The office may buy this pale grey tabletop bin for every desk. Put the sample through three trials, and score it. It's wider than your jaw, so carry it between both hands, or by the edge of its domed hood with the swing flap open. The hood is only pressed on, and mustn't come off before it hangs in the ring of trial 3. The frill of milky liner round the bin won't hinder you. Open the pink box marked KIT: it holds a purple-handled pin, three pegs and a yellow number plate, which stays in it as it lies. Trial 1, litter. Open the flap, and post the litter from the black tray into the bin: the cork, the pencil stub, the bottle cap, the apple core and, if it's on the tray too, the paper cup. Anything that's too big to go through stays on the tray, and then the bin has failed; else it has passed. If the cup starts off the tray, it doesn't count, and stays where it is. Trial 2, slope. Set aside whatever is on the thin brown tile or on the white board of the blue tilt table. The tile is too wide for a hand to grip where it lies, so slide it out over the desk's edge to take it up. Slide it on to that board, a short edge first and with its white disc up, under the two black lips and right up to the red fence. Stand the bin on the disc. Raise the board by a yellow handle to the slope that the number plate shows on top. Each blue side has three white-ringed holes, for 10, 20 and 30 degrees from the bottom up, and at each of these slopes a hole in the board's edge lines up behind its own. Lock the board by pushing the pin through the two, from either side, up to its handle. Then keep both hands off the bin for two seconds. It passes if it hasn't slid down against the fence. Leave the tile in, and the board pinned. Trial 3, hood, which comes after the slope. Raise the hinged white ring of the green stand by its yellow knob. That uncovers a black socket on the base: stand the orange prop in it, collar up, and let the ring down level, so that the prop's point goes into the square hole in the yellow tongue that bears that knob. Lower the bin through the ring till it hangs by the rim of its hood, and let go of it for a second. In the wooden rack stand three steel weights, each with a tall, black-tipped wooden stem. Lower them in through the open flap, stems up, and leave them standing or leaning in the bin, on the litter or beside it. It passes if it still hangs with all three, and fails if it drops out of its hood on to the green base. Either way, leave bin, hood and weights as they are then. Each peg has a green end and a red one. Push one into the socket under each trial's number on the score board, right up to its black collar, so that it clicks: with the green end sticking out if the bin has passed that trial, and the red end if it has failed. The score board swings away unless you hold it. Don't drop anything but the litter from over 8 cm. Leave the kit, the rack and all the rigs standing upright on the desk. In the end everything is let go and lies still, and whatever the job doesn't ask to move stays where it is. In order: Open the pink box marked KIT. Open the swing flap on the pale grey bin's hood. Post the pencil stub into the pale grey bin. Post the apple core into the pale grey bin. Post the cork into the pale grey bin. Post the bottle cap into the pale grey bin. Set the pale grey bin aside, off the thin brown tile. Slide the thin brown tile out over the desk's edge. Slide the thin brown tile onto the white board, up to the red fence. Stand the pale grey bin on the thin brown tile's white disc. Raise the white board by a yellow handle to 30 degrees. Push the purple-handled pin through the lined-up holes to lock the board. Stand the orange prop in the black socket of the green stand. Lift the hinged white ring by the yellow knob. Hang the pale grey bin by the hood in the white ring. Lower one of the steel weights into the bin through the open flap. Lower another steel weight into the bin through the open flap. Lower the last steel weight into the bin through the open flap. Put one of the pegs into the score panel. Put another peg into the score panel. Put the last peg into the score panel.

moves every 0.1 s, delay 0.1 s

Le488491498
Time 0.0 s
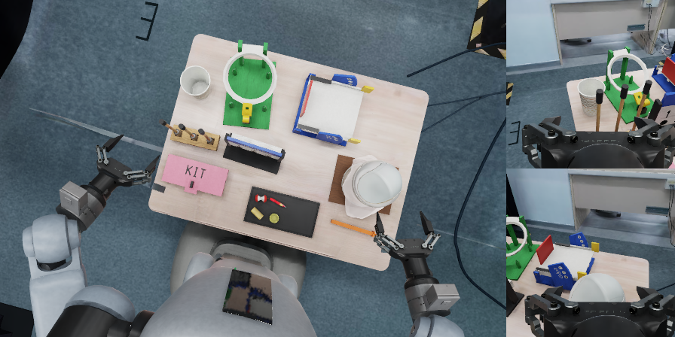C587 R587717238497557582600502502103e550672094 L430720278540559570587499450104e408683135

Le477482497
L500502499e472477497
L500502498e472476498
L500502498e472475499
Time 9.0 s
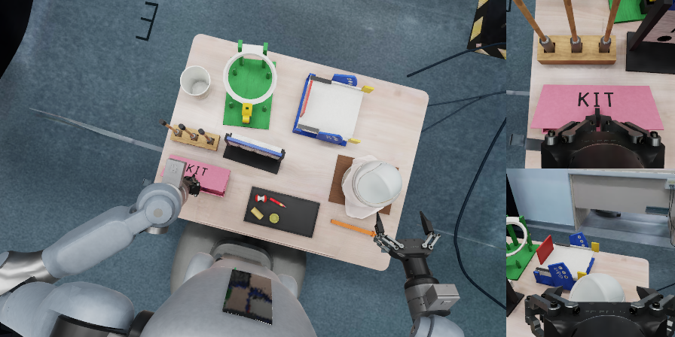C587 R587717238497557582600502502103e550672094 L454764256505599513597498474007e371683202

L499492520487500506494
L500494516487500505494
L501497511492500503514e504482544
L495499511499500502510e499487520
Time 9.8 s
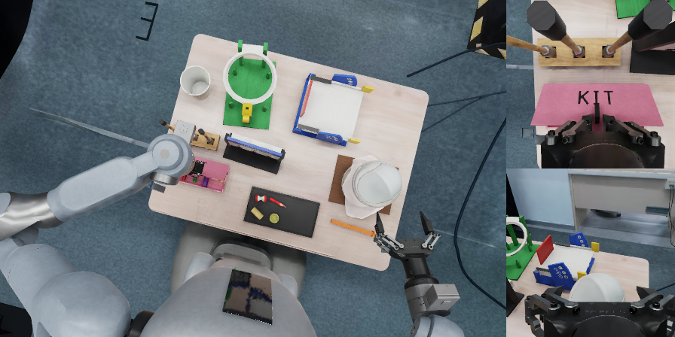C587 R587717238497557582600502502103e550672094 L454761262499600495597500475016e373677227

hold
L499492498504500499500
L499485495508500498500
L500478489511501496500e478469494
L500475487512501495500e475460496
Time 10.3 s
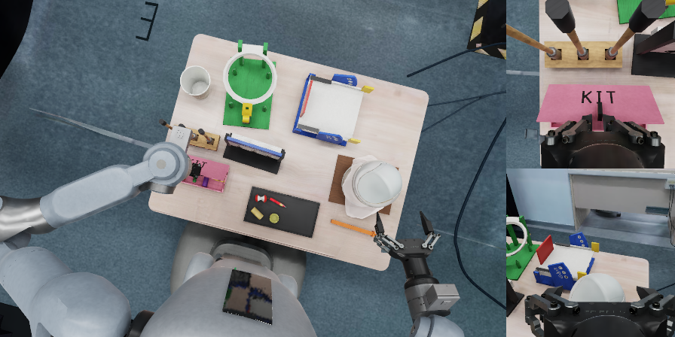C587 R587717238497557582600502502103e550672094 L453757261501600505597500476016e369672224

L498481482514502496500
L499489476516502495500
L499502470515502495500
L498510473514502495500
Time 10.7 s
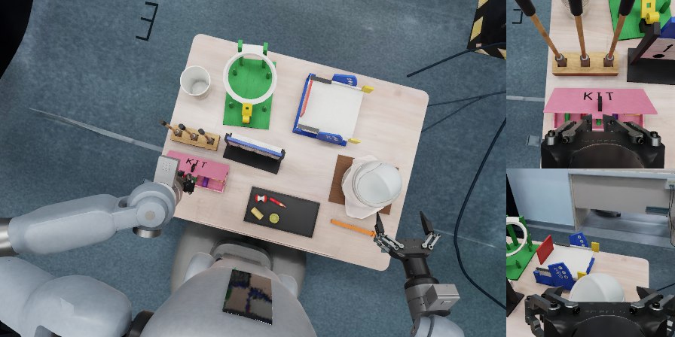C587 R587717238497557582600502502103e550672094 L452751258506596528597501475016e361660220

L499518478514501495500
L498521485514500496500
L498523491512500496500
L498522498511500497500
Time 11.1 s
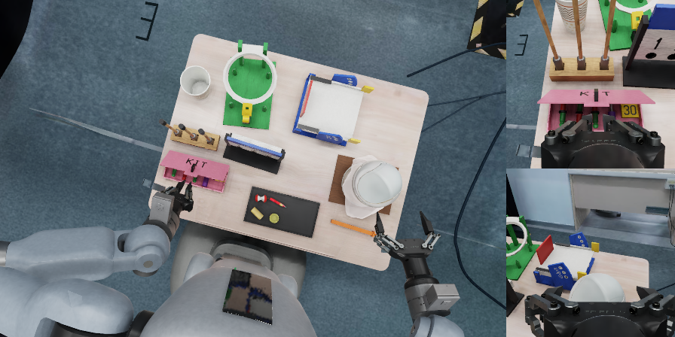C587 R587717238497557582600502502103e550672094 L452758253514585551597499475016e359658213

L498512502506500499500
L499502503
L502493508
L504490510
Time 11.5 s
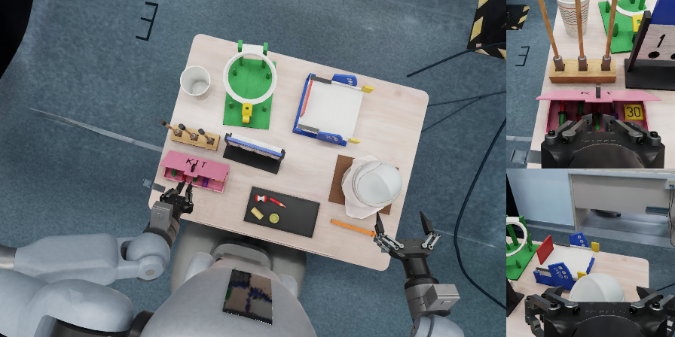C587 R587717238497557582600502502103e550672094 L452760254514582555597500475016e359660211

L505490512
L504489515
L505491518
L506493520
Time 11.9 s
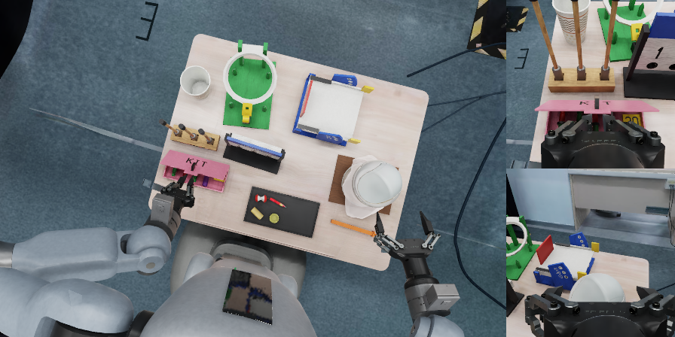C587 R587717238497557582600502502103e550672094 L453757259515582555597500474016e360660213

L506496521
L505498521
L505501521
L505503521
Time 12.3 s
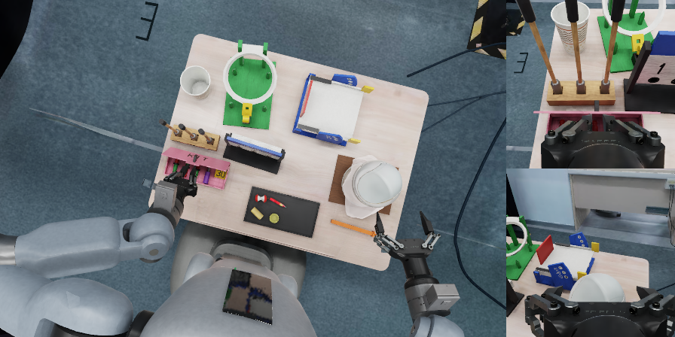C587 R587717238497557582600502502103e550672094 L456756267515582555597500474016e361662214

L504504519e504512497
L503505518e505512496
L501505509
L499503503
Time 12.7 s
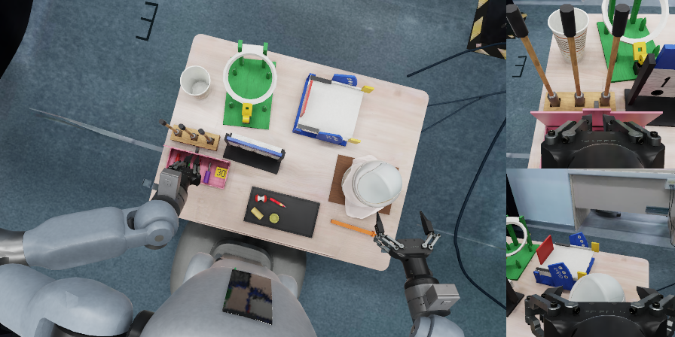C587 R587717238497557582600502502103e550672094 L457758273515582555597500475016e362666214

L498500495
L495499488
L491499479
L488499473
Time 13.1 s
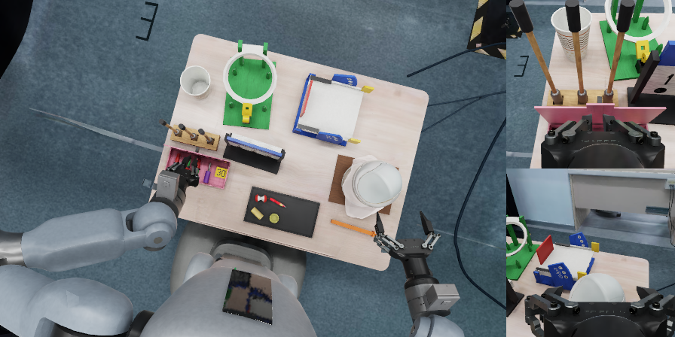C587 R587717238497557582600502502103e550672094 L455758270514581556597500475016e361661214

L486499472493502498510
L485498474487502495510
L483493484487502494508
L484494485487502494500
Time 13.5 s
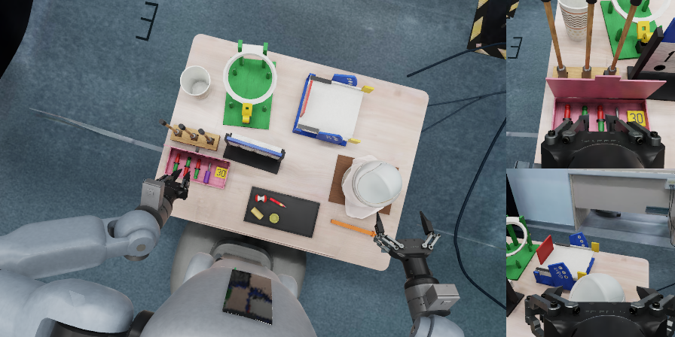C587 R587717238497557582600502502103e550672094 L449758260519587545596492474024e357649215

L489496492492501497500
L490497493493501498500
L491497490492502496500
L488496494494501497500
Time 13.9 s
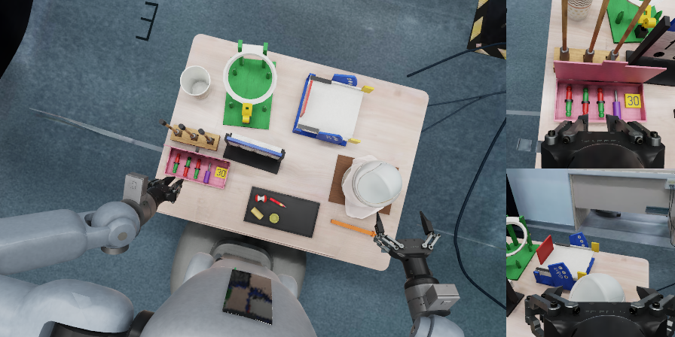C587 R587717238497557582600502502103e550672094 L444756254527591531595481474026e355631218

L490498495494501499500
L495499497496501499500
L496499500498500499500
L495499497497500499500
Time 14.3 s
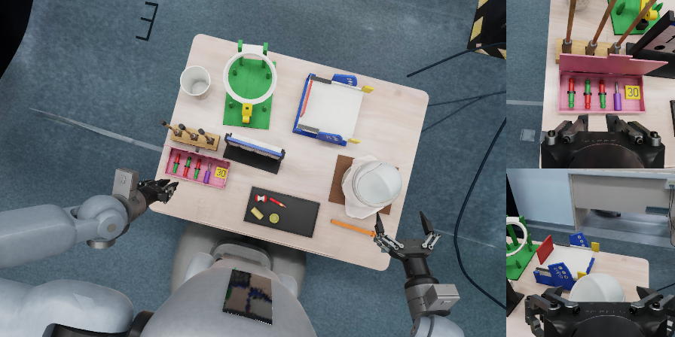C587 R587717238497557582600502502103e550672094 L442755253529593525594478474026e356623220

L494499496496501499500
L494499497497501499500
L494499498497500499500
L495500498497500499500
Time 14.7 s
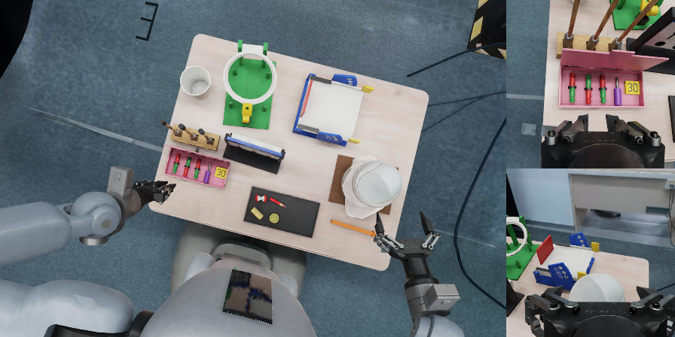C587 R587717238497557582600502502103e550672094 L440755251531593520593475475026e356619220

L497500500
hold
hold
hold
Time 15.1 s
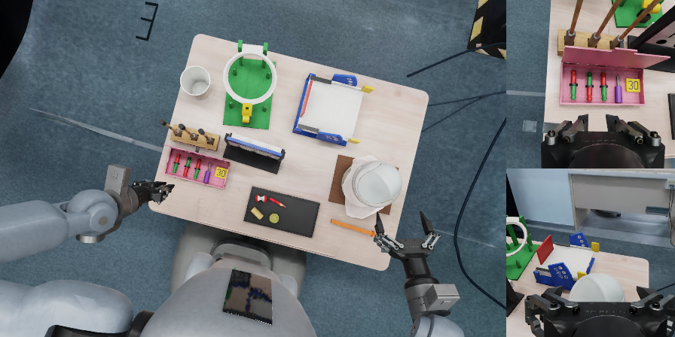C587 R587717238497557582600502502103e550673095 L439755251531593519593474475026e357618220

R499505506500500500460
R499511511499500501460
R498512511493504506460e524509509
R498509508488508509460e558485505
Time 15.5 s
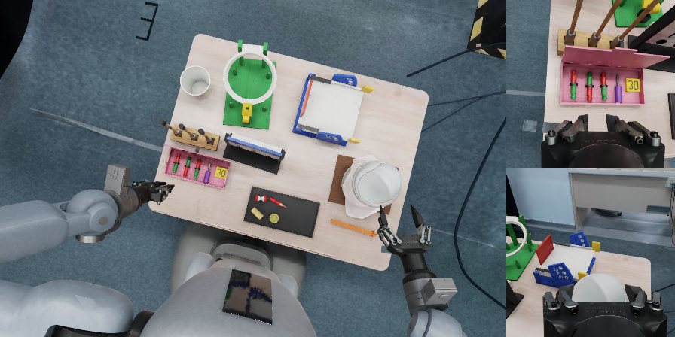C587 R587721240498561579600506498062e559671097 L439755251531593519593474475026e357618220

R494503508487508509460
R491507503485507509460
R491509502485508509466e584451527
R493508503485508509479e568467536
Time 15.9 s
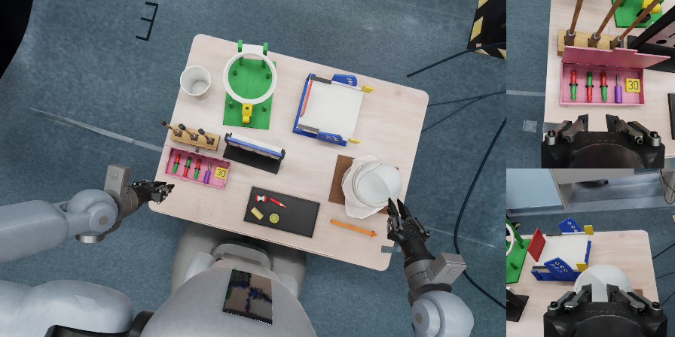C587 R586722243498575566596519482006e587660103 L439755251531593519593474475026e357618220

R494507504485509508494
R496506506486510506500
R494506506487511505500e550475551
R495505507487512504500e554455561
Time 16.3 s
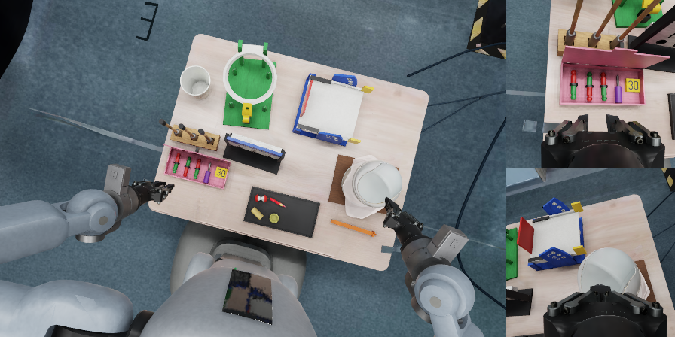C587 R582725245498587550589524462000e610648123 L439755251531593519593474475026e357618220

R495508504487513502500
R497508504487514500500
R496509502488515498500
R501508502489515495500e505421601
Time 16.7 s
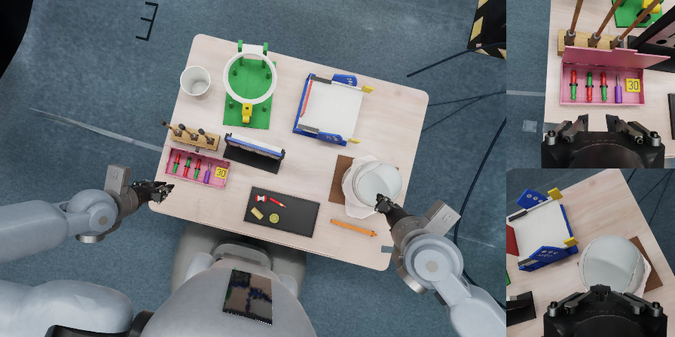C587 R579728246502594535579520442000e625627150 L439755251531593519593474475026e357618220

R498508498493508497500e498474550
R497507501496508498500
R497507500495511497500
R497506502495510496500
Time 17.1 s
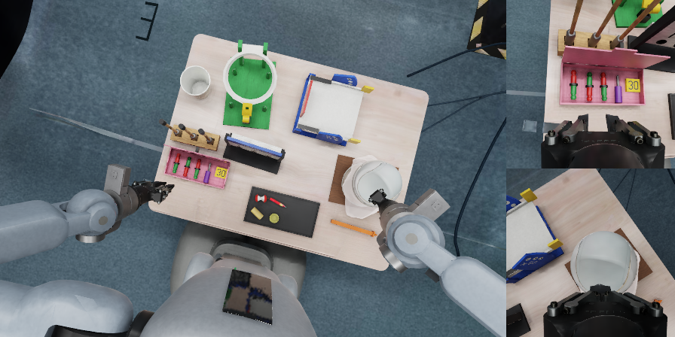C587 R578731246511596524569510428000e626609176 L439755251531593519593474475026e357618220

R499506501496509496500e499512526
R500507501497508496500e501520518
R498508501497509497500
R498506501498507498500
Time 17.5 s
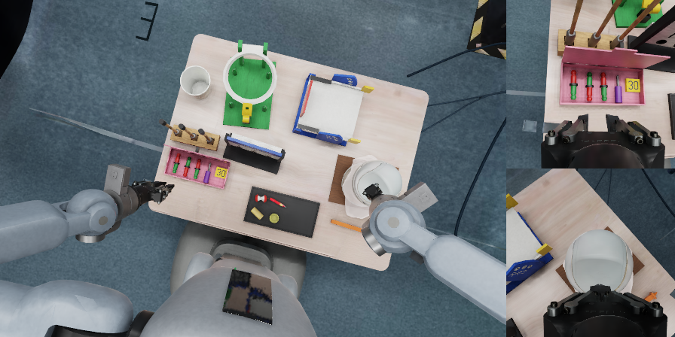C587 R578734246520597516558501418000e625612189 L439755251531593519593474475026e357618220

R500503502e501510504
Re503509496
hold
hold
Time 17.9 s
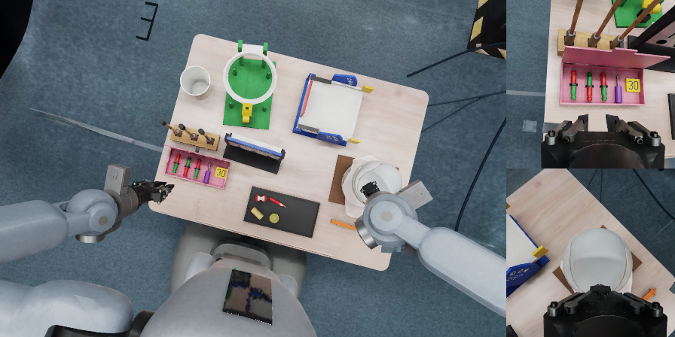C587 R578734246521597515555500417000e624614192 L439755251531593519593474475026e357618220

hold
R502508501
R503515501500499500500
R504520501e503520500
R504521500499499500500e504524498
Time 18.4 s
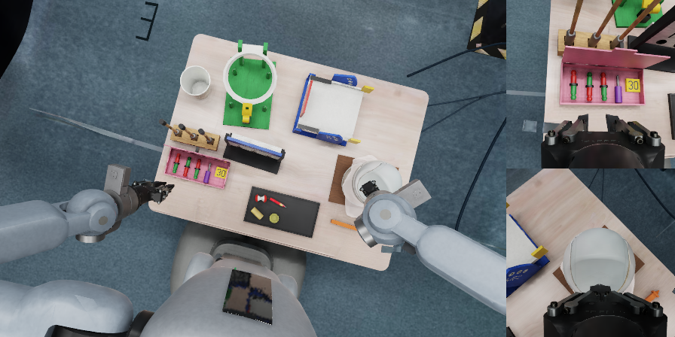C587 R578739247522596516557501418000e624617193 L439755251531593519593474475026e357618220

R503518500
R503513501
R503511503e502514497
R503511502e502517495
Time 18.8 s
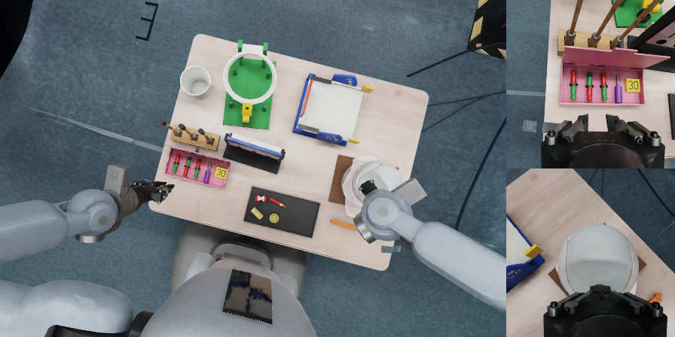C587 R580744247521597515557500418000e625622192 L439755251531593519593474475026e357618220

R502508500
R503506501
R504505503
R504506503e501510495
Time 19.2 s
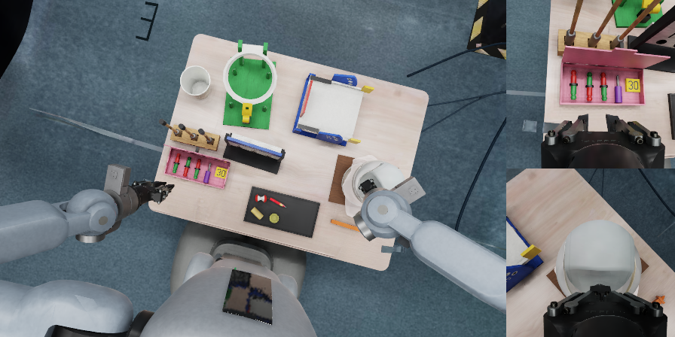C587 R581747248521597515557500418000e626626191 L439755251531593519593474475026e357618220

R504505503e502511494
R504505501
R505505503
R504503503
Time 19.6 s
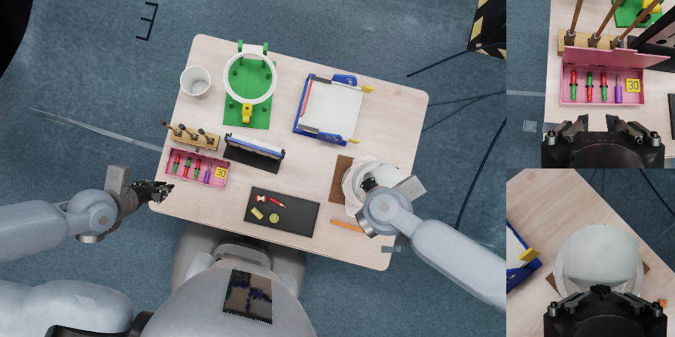C587 R582750249521597515557500418000e626629190 L439755251531593519593474475026e357618220

R502501502
hold
hold
hold
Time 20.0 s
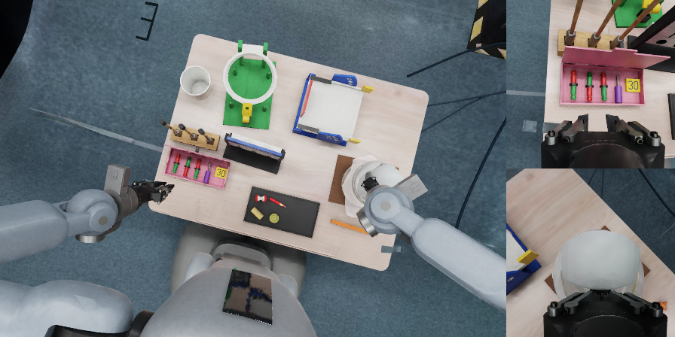C587 R583750249521597515557500418000e626629190 L439755251531593519593474475026e357618220

R494494497
R489489493
R488479493
R490473494
R488476496500496500500
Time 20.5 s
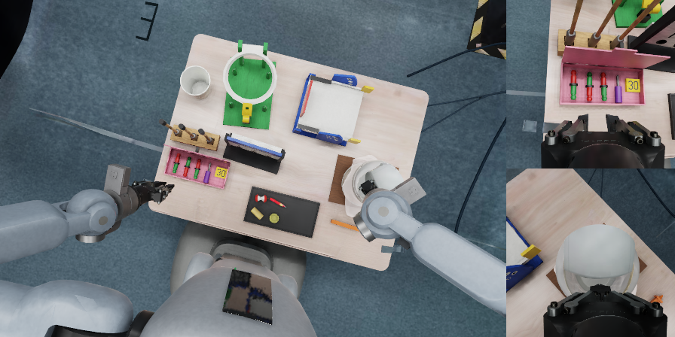C587 R580743247522597514557500418000e626628189 L439755251531593519593474475026e357618220

R485481496500493500500e501500493
R481492495499487501520e500503499
R476501494497482501520
R475505493497481501516
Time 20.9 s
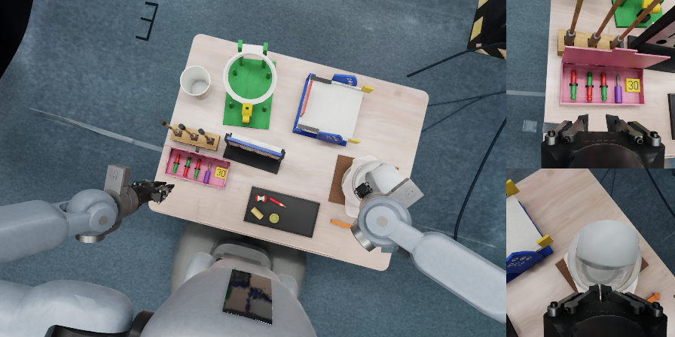C587 R573739245519597516570499429015e626627188 L439755251531593519593474475026e357618220

R474505494498480501505
R475507493498480500500
R474507493497480500500
R475508492497480500500
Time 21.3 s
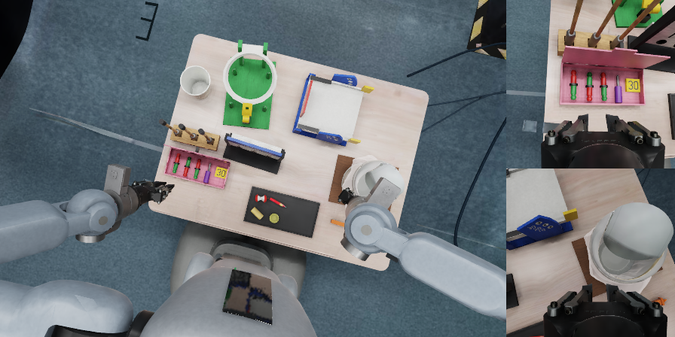C587 R563741244513597518587497451020e625627195 L439755251531593519593474475026e357618220

R476507493498480500500
R475508492498480501500
R475508493498480501500
R476508493498481500500
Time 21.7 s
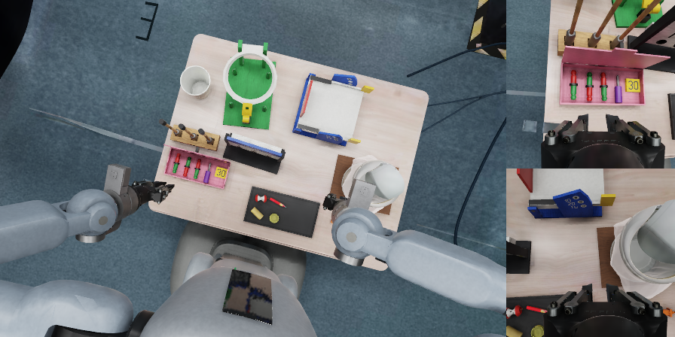C587 R553744243507598519598497478020e622628202 L439755251531593519593474475026e357618220

R476507493498481500500
R476507493498480500500
R476507493498480500500
R477509494498481500500
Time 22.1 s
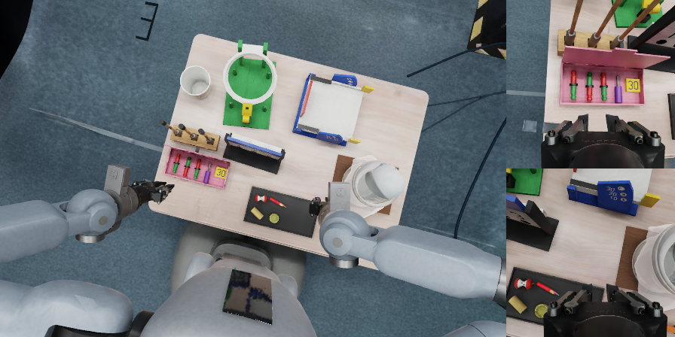C587 R543747241502598519600497507020e618628210 L439755251531593519593474475026e357618220

R480510495498482499500
R483513495498482499500
R483514494499482500500
R484516493499481500500
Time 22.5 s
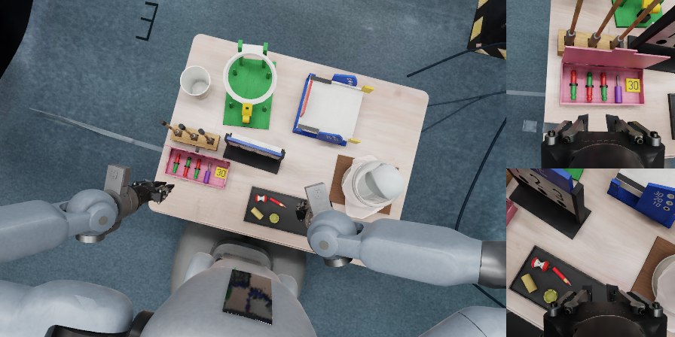C587 R535751240497598518594497533020e613630219 L439755251531593519593474475026e357618220

R483517492498481500500
R484518493498481500500
R485519494499481500500
R487520494499481500500e478497525
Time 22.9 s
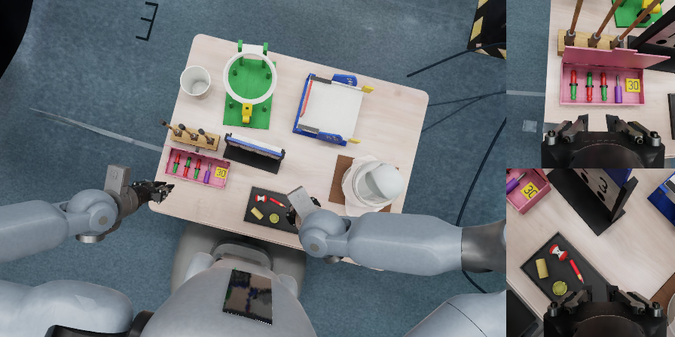C587 R528757238492599515583498556020e608631225 L439755251531593519593474475026e357618220

R488520494499481500500e475494527
R495512499500489500500
R498511500500491500500
R496513499500489500500e483495515
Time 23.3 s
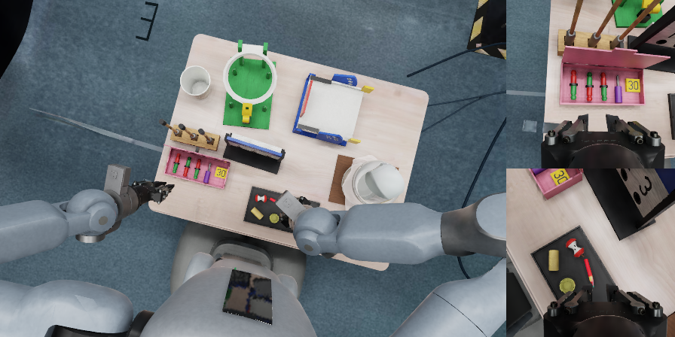C587 R523763236488599512569499573020e601631233 L439755251531593519593474475026e357618220

R496514498499489500500e480494518
R498509500500492500500
R500507502500495500500
R499507500500495500500
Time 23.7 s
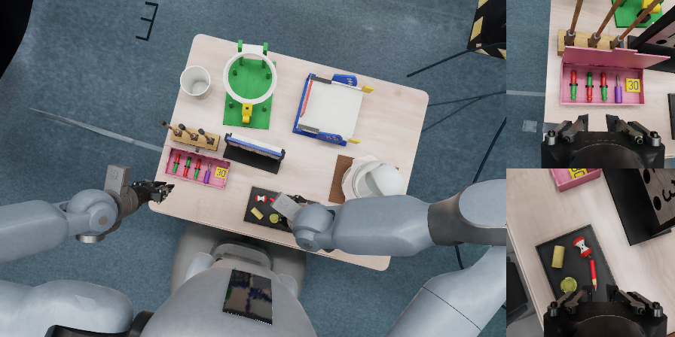C587 R521767236486599510558500581020e595630238 L439755251531593519593474475026e357618220

R500508500500494500500e488496510
R500508498500494500500e487496510
R500507501501495500500
R500506500500496500500
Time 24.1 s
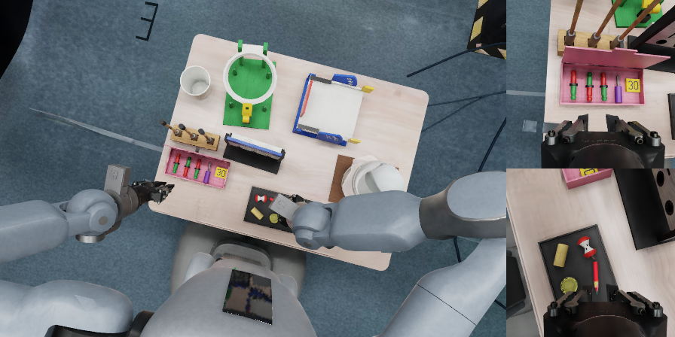C587 R520770236485598509551500586020e591629241 L439755251531593519593474475026e357618220

R500504499
R501502500
hold
hold
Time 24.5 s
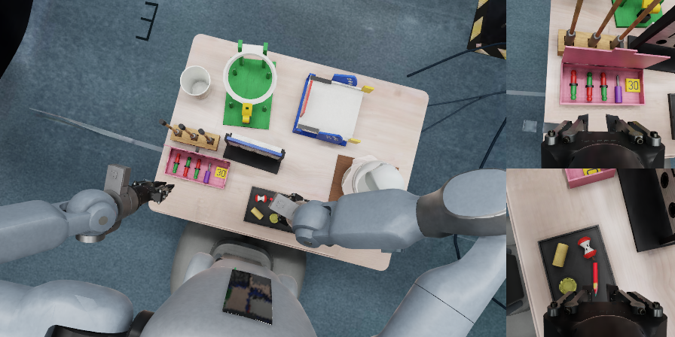C587 R521772236485598509549500587020e590630242 L439755251531593519593474475026e357618220

R501501498
R501501498
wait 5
R499505500
R497511500
R497515500
R497515501
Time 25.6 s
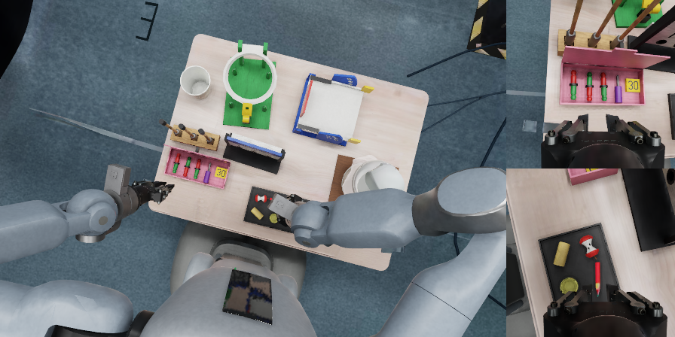C587 R519775235484598508549500587020e589632242 L439755251531593519593474475026e357618220

R499510501
R499508502
R499508503
R499508502
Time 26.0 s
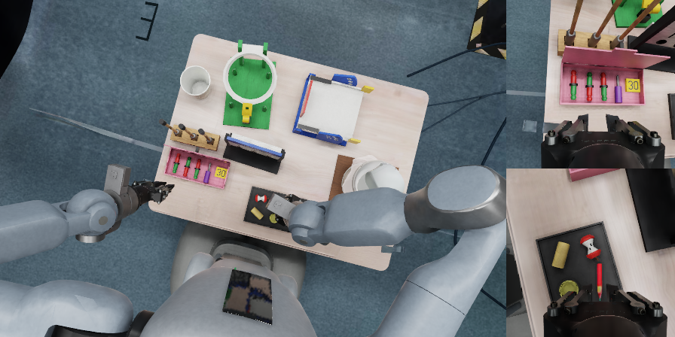C587 R519778235485598508549500587020e588636243 L439755251531593519593474475026e357618220

R500505502
R500505502
R499506502
R499507501
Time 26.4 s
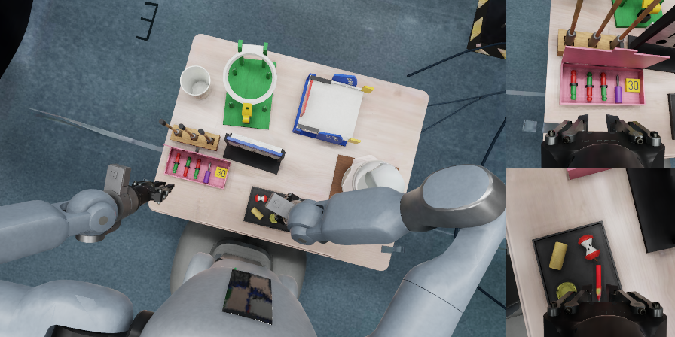C587 R519781236485598508549500587020e587638243 L439755251531593519593474475026e357618220

R499506501
R500503501500500500480
R500501501500500500480
R500500501500500500489
